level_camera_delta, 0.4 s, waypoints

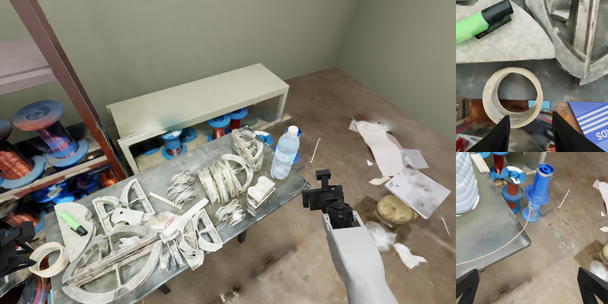R 346 726 442, 8 60 79, 98 -19 4, 89. L -525 655 181, 24 95 22, 57 4 -82, 38. Base. Camera 794, 1 76 65, 100 -2 0

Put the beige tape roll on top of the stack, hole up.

R500500500500500500499 L497523470496487498499 B500500500
